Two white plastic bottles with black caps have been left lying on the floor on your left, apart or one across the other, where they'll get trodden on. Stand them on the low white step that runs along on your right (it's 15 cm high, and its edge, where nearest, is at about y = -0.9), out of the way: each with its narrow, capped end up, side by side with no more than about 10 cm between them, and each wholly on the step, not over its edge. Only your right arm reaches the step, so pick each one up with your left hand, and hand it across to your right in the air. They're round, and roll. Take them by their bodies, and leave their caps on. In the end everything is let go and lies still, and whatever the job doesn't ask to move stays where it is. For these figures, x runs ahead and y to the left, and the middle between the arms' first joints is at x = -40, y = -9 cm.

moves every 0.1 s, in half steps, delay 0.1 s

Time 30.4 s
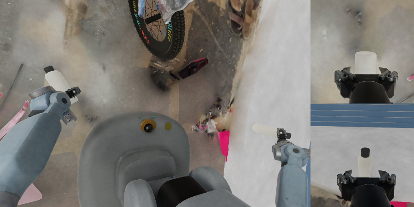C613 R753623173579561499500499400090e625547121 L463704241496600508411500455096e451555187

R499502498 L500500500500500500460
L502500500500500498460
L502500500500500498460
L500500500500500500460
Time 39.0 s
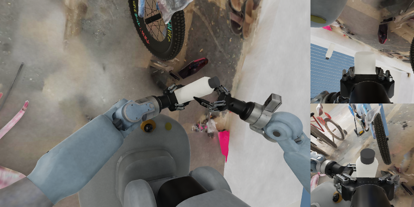C613 R589614251435565539574544551103e669524143 L589628244594528520473526592065e454555194

R496506507500502502500
R496506509
R494506507
R499502506500500500460e505498512
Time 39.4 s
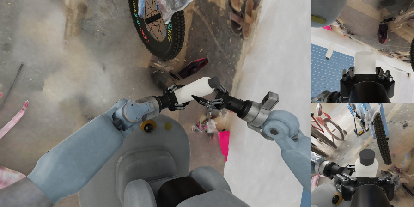C613 R587615252435565540574544550103e669525145 L589628244594528520473526592065e454555194

R501502502500500500460e508494510
R506502501500500498460
R504502499500500498460
R499500498500500500460
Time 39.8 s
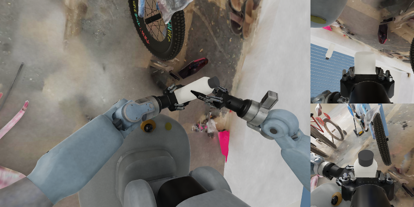C613 R588616253435565540575544550065e670525146 L589629244594528520473526592065e454555194

R499500498500500500460
R499500498500500500460
hold
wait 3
L498500500500500500539
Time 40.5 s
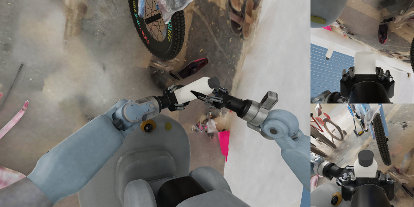C613 R588616253435565540575544550065e670525146 L589629243594528520473526593065e454555194

L498500500500500500539
L496500499500500500536
R503498505 L492500500500500502518
R522504504e512486511 L480496497500500502505
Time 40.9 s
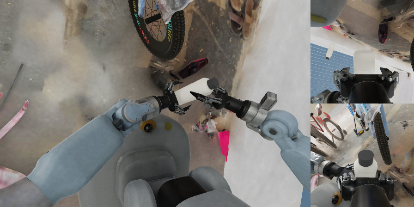C613 R587616252435565539574544550065e670525146 L589628243594527520473526593100e454555194

R542510505e518478511 L470492494
R565518496497506497490 L457490491
R572516492492512498490 L450486487
R576516486492512498490 L448484487
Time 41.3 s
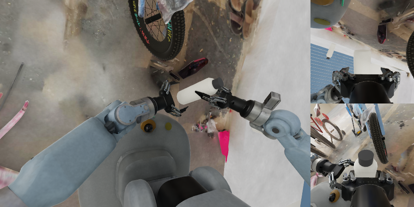C613 R596617252436565540576545548065e673520146 L583626243594528520473526593103e448552193

R576514486492516498490 L452484488
R577514483491520496490 L454486486
R575514482489522495490 L455488489
R573512482491522496490e498478468 L459488490
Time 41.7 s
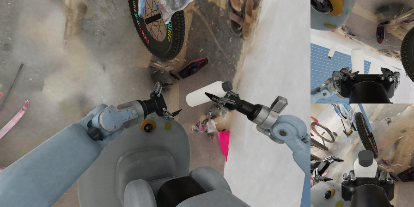C613 R610620249442569544581546535065e675513143 L573623241594528520473526593103e440547191

R575510480491522496490e494480466 L463488491
R573512480490524498490 L466490489
R575510480491524496490 L470492490
R576510478491524494490 L473494491
